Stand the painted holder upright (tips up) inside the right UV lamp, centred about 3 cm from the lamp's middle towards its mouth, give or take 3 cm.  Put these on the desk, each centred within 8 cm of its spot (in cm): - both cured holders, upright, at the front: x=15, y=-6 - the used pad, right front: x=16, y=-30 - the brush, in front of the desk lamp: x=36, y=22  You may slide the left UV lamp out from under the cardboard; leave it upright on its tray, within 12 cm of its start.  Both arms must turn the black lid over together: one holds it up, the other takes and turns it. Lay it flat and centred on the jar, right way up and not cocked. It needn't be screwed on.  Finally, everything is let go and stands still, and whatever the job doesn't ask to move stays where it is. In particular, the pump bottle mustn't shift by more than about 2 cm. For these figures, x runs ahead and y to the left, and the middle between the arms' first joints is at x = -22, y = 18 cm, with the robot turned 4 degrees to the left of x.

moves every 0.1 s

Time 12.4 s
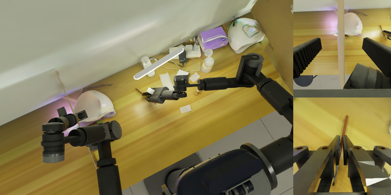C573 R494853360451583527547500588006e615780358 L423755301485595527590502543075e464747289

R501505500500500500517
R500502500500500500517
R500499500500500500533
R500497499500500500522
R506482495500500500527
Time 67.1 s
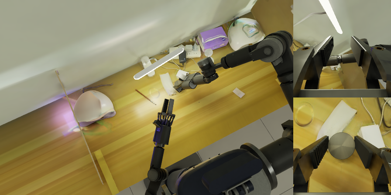C573 R541847375466591525558499582051e613699359 L524784333520483596547416475035e487827176

R500503500500499500510
R501500500500500500514e506503504
R500498500500500500508e507502504
R512481491499501500506
R524464482
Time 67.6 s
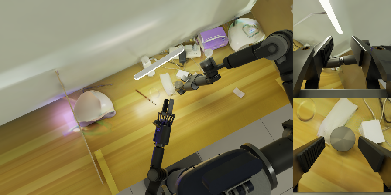C573 R545843372466591524558500582064e616697360 L524784333520483596547416475035e487827176

R527457481
R527456482
R516473491
R504491499
hold
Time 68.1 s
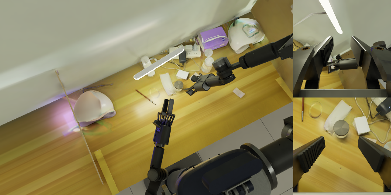C573 R553829367466591524558500582064e625683354 L524784333520483596547416475035e487827176

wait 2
L495505501499498501500e503499498
L481519504497495506500e496500497
L463536507493490512500e484502497
L446552507489486517500e474502497
L435562504486485522500e468502496
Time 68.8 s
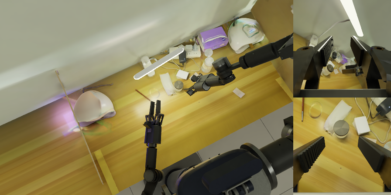C573 R553829367466591524558500581064e625683354 L505802335505499600567426496035e480827174

L423569498483484526500e463501495
L415572490480485528500e460499495
L411570481478486528500e459497495
L412563474478487527500e461496495
L420552471478490525500e465495496
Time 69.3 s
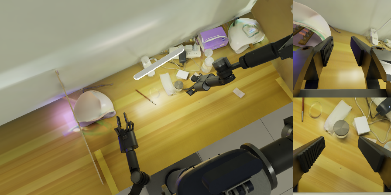C573 R553829367466591524558500581064e625683354 L460839325470533590589475538035e462827172

L431541471480492521500e471495497
L447527475485494515500e477495497
L469515484491497509500e486497498
L488504494497499503500e494498499
L498500499
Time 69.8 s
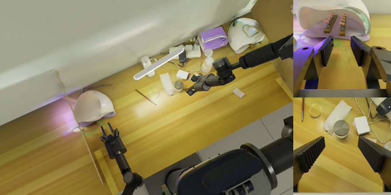C573 R553829367466591524558500581064e625683354 L441850315457543579588501547035e453825172

hold
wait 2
L493504516e497503515
L479508546e490507542
L474504554e488506549
L484496530e493503527
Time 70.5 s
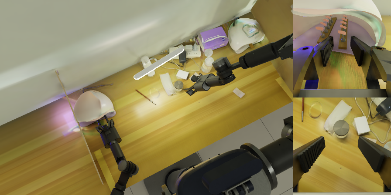C573 R553829367466591524558500581064e625683354 L433852329457543579588501548035e450827183

L496495508
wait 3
L500501500
L499502500
L499503500
L500503500501499501500
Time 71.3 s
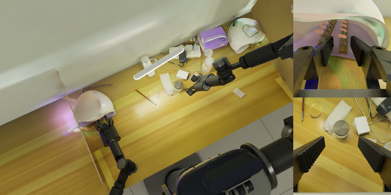C573 R553829367466591524558500581064e625683354 L432852331456542579588501548035e449827185

L500502500
L501504500
L500503500
L500503499
hold
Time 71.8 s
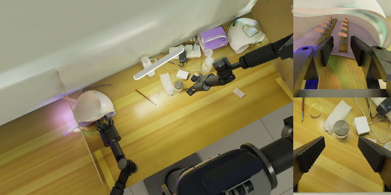C573 R553829367466591524558500581064e625683354 L432853331456542579587501548035e450827184

L500502500
L500502500e506501498
Le507502498
L501502500
L501503500
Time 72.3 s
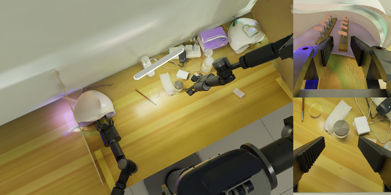C573 R553829367466591524558500581064e625683354 L432853331455541579587501548035e452827184

L500503500
L500500500
L500500500
hold
hold
L500500500500500500485
